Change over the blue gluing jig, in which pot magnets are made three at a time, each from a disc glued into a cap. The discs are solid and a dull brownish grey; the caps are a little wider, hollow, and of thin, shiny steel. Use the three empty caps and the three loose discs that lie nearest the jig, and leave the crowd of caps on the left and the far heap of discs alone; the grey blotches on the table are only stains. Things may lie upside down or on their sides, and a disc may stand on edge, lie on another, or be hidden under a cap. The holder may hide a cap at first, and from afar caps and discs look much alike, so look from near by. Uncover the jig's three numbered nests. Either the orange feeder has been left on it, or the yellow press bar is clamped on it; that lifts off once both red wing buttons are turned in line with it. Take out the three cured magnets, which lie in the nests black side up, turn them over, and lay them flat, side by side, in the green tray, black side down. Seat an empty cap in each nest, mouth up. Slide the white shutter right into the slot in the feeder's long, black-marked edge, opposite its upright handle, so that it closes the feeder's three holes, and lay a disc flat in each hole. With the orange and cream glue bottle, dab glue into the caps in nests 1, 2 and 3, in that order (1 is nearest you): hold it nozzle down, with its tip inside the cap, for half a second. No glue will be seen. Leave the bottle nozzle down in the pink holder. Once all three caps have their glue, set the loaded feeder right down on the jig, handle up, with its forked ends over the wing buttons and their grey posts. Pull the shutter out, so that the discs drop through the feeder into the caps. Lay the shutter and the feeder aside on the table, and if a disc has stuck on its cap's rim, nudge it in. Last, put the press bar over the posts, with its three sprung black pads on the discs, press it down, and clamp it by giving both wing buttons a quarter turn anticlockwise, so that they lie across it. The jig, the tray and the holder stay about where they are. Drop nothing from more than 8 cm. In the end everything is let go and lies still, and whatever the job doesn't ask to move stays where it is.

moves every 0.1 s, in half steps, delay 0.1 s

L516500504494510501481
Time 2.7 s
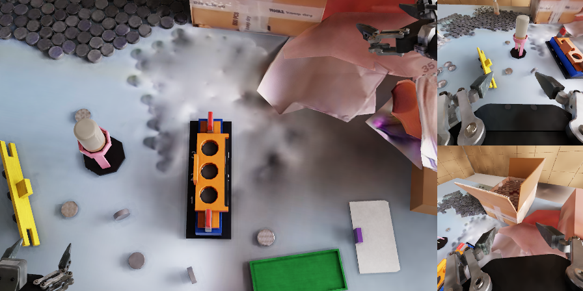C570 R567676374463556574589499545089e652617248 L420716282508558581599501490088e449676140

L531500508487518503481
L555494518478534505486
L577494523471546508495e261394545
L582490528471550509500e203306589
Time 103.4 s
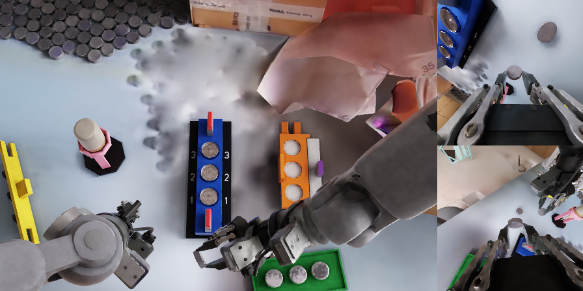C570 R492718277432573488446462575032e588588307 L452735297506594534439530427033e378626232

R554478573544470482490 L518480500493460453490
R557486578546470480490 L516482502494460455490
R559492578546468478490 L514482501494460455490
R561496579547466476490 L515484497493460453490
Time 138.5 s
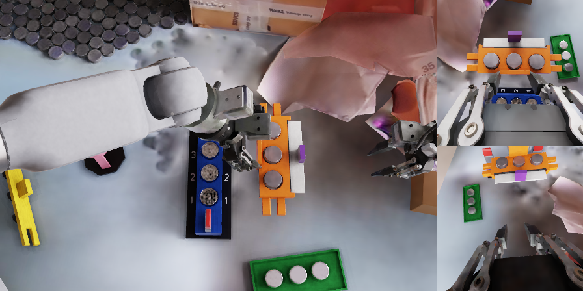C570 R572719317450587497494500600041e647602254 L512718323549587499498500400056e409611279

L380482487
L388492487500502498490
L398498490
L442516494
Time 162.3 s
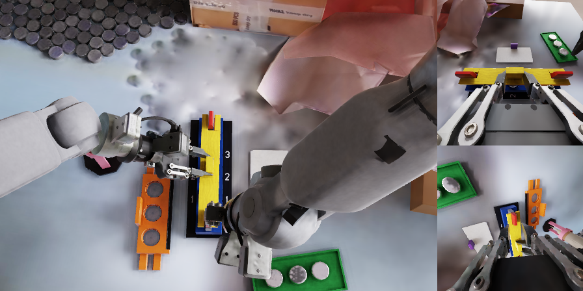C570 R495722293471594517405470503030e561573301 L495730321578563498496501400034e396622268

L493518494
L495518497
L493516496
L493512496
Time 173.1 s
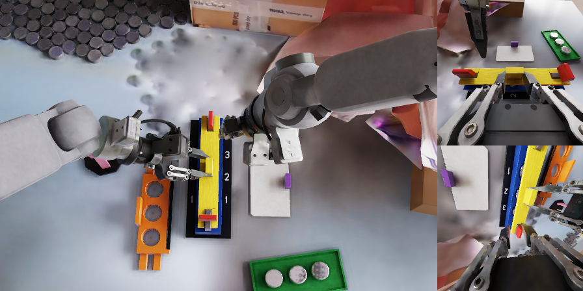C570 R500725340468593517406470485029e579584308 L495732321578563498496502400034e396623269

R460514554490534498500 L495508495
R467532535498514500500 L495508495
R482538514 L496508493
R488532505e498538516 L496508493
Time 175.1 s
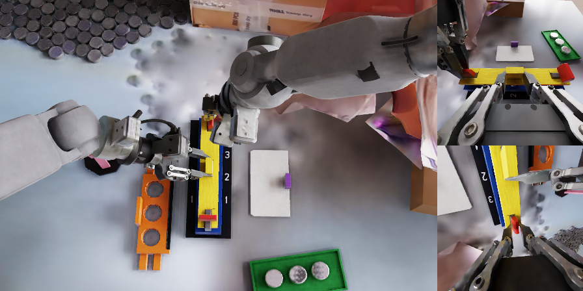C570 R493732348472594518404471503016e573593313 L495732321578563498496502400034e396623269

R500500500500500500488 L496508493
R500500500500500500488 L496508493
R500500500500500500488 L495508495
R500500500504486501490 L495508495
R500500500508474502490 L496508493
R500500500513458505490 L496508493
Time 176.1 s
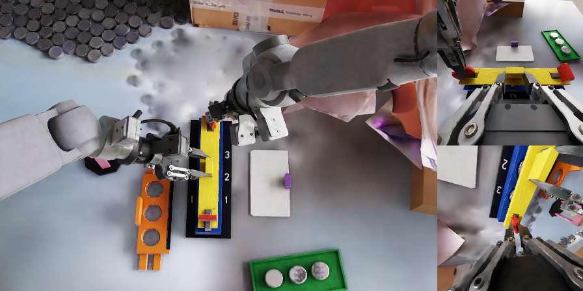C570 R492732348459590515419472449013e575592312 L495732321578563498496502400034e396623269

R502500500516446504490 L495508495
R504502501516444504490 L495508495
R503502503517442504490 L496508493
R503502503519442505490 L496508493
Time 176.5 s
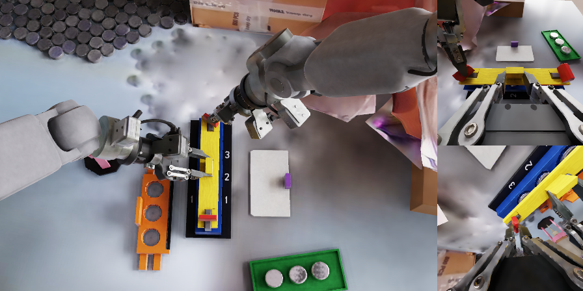C570 R492731348451587506450478416012e576593313 L495732321578563498496502400034e396623269

R503502503519442505490 L495508495
R503502503518444502490 L495508495
R503504503518446502490 L496508493
R503504505512460501490 L496508493
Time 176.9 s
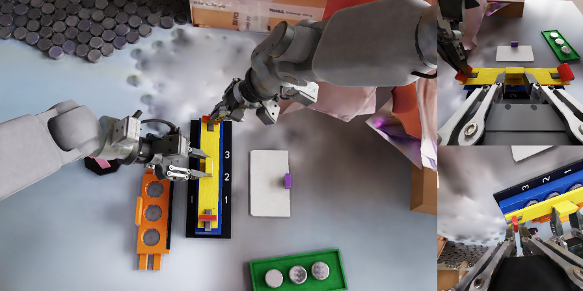C570 R492731347447585496491490401011e574594313 L495732321578563498496502400034e396623269

R503504505508476500490 L495508495
R503504505504490499490e509510504 L495508495
R503504505e514510503 L496508493
R501502504 L496508493
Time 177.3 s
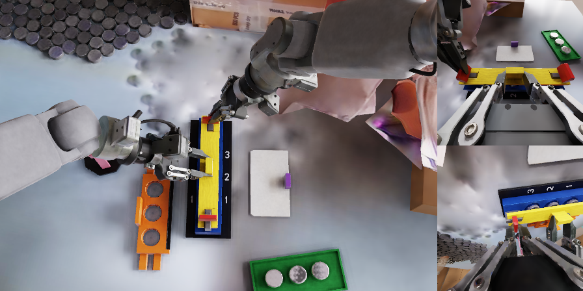C570 R492731347448585493502493400011e573595314 L494732321578563498496502400034e396623269

R503504505 L495508495
R503504505 L495508495
R503504505 L496508493
R503504505 L496508493
R503504505 L495508495
R503504505 L495508495
R503504505 L496508493
R503504505 L496508493
R503504505 L495508495
R503504505 L495508495
R503504505502500500520 L496508493497500503516
R503504505502500500520 L496508493497500503516
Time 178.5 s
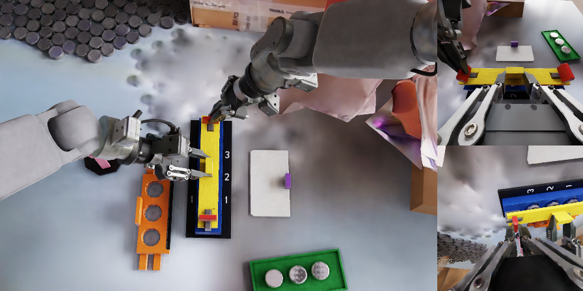C570 R492731347447585493502493400012e573596314 L494733321578563498496502400034e396623269

R503502503500500500516 L495506495498500501513
R502500500500500500506 L500500498498500500505
hold
hold
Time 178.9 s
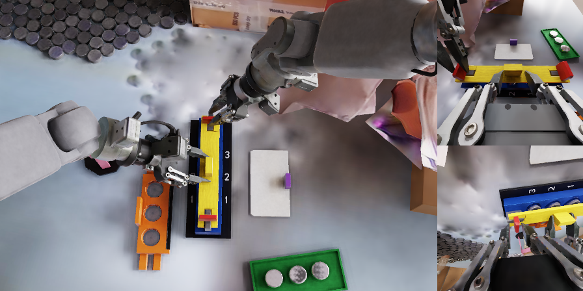C570 R492732348447585494502494400029e574595314 L494733320577564497496500400048e396623268

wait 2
R512484501 L484484500
R524466502 L467468500
R535442507 L449448506
R543430508 L447430508
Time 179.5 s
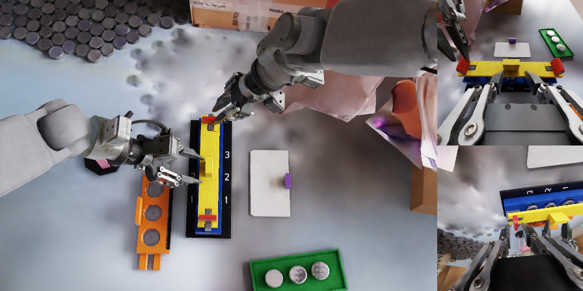C570 R495727348447585493502493400029e576593312 L488731319576564496496499400048e394621266

R535442508 L456438512
R525458508 L471454509
R512480501 L488474505
R504494501 L499486506
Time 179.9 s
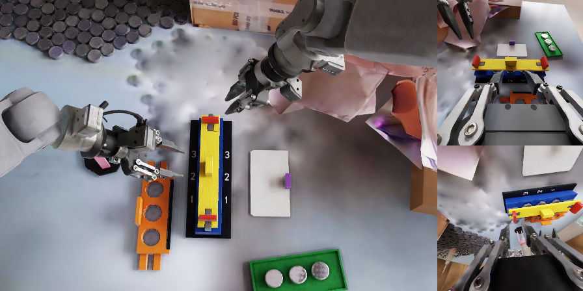C570 R501717349447585494502494400029e582586308 L480721320576564497496499400048e390616259

L505492505
L505492503
L505492505
L505492505
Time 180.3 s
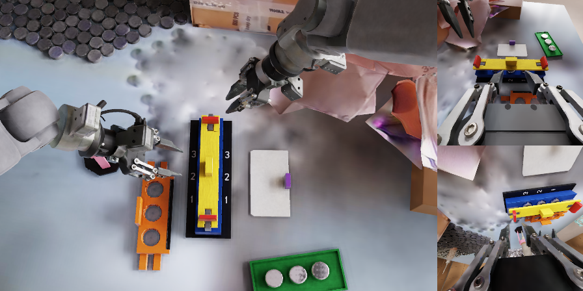C570 R501717349447585494502494400029e582585308 L480721319576564497496499400048e390616259

L505492505
L505490505
L505490505
L503492503
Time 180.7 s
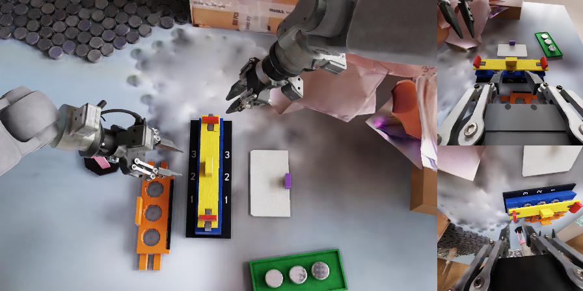C570 R501717349447585494502494400029e582585308 L480721320577564497496499400048e390616259

L503494503
L503494505
L503494505
L503494505
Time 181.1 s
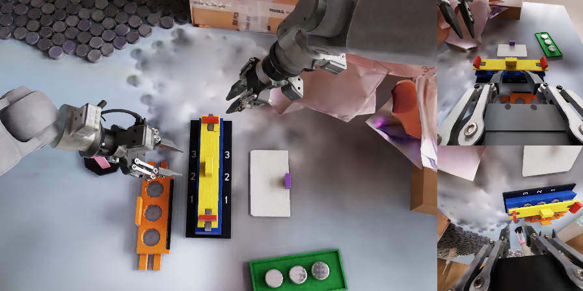C570 R501717349447585494502494400029e582585308 L480721319577564497496499400048e390616259

L503492505
L503492505
L503494503
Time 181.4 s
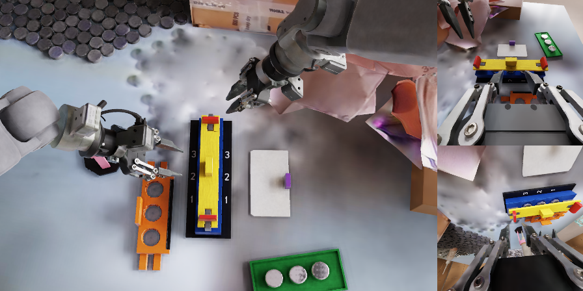C570 R501717349447585494502494400029e582585308 L480721319577564497496499400048e390616259

L501494502
L501494502
L501494502
L503496503
L503496503
L501496502
L501496502
done
